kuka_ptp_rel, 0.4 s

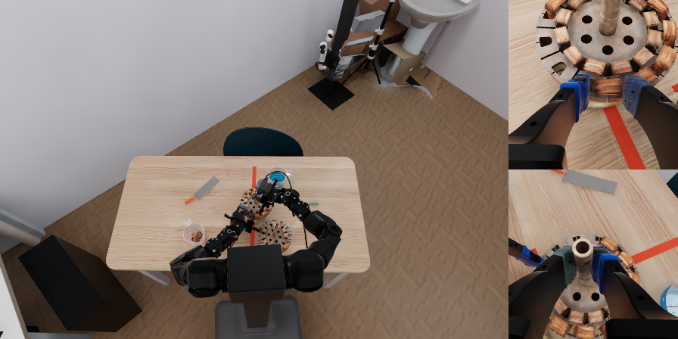R joints 51 35 -67 68 45 27 -9, 376 -17 175, 40 70 -59, 87 -49 1, 14. L joints -24 -29 65 83 -42 20 9, 316 19 100, 71 -40 -58, -48 -88 1, 30. Camera -161 -8 1370, 48 -1 -88, -6 -100 -2

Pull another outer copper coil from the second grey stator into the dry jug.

R: GRIP(0.0)
L: PTP_REL {A1 -0.34, A2 0.49, A3 0.43, A4 -1.03, A5 0.06, A6 -0.27, A7 0.36}
L: GRIP(30.5)
